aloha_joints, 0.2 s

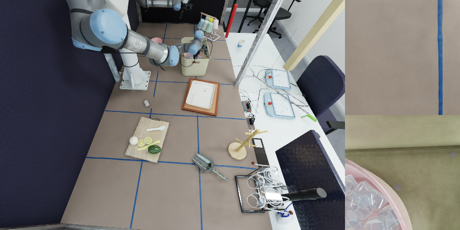R joints 34 -5 25 -58 117 67, 571 199 105, -1 22 -98, 5 -97 -22, 7. L joints -91 -87 -92 -73 -134 17, 404 868 208, -22 1 -98, -7 -100 1, 87. Camera 425 -1094 1037, -3 56 -83, 100 6 0
[-1.587, -1.516, -1.607, -1.280, -2.344, 0.301, 1.00, 0.593, -0.083, 0.438, -1.014, 2.045, 1.170, 0.08]

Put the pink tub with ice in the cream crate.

[-1.587, -1.516, -1.607, -1.280, -2.344, 0.301, 0.99, 0.589, -0.073, 0.406, -0.990, 2.042, 1.173, 0.00]
